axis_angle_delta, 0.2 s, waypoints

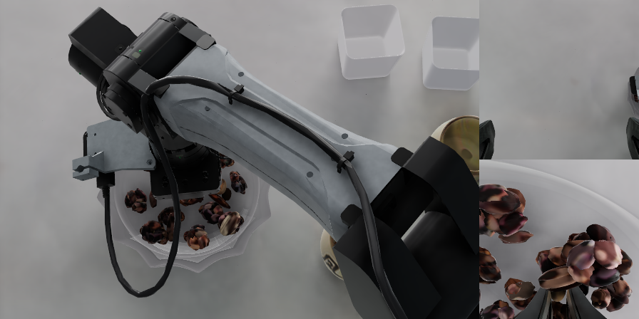R 304 66 21, -2 -3 -100, 99 12 -2, 15. L 273 328 306, 46 1 -89, 1 -100 -1, 98. Camera 63 11 772, 32 0 -95, 1 -100 0

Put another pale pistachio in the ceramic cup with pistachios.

right position: 0.1 0.0 0.3; rotation: 0.03 1.00 0.05 0.6
left position: 0.0 0.0 0.0
